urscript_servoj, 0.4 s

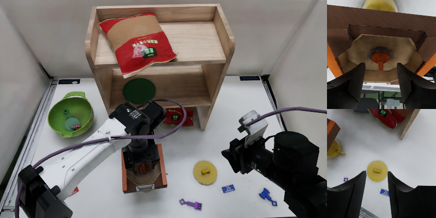R joints 19 50 64 -46 -11 -7, 236 -192 281, 74 45 -51, 52 -85 0, 35. L joints -42 106 101 -84 0 -57, 226 65 163, 1 -1 -100, 27 -96 1, 53. Camera 0 11 831, 56 -2 -83, -1 -100 2
servoj([0.3240, 0.8679, 1.1216, -0.7949, -0.1956, -0.1136]) # right
rq_move(153) # right
servoj([-0.7327, 1.8531, 1.7633, -1.4638, 0.0015, -0.9898]) # left
rq_move(103) # left

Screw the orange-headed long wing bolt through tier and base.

rq_move(152) # right
servoj([-0.7369, 1.8550, 1.7615, -1.4649, -0.0031, -0.9938]) # left
rq_move(255) # left
